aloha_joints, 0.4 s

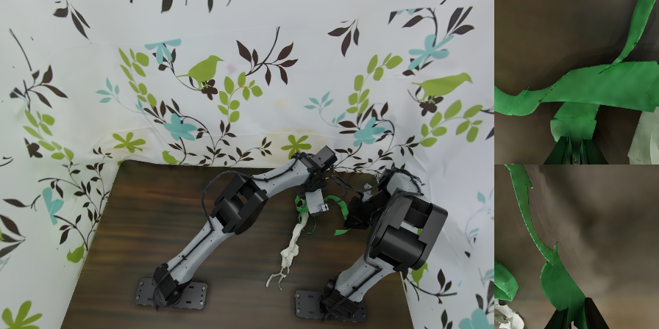R joints -27 104 65 -67 -16 -5, 242 -303 46, -11 36 -93, -44 -86 -28, 11. L joints -48 145 123 -49 8 117, 360 -208 15, 11 -34 -93, -21 91 -36, 9. Camera -110 17 898, 55 2 -84, 7 -100 2
[-0.837, 2.529, 2.154, -0.855, 0.146, 2.039, 0.10, -0.477, 1.815, 1.137, -1.167, -0.275, -0.080, 0.11]

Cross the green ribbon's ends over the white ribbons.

[-0.745, 2.472, 2.097, -0.843, 0.566, 1.991, 0.00, -0.477, 1.815, 1.137, -1.167, -0.275, -0.080, 0.00]
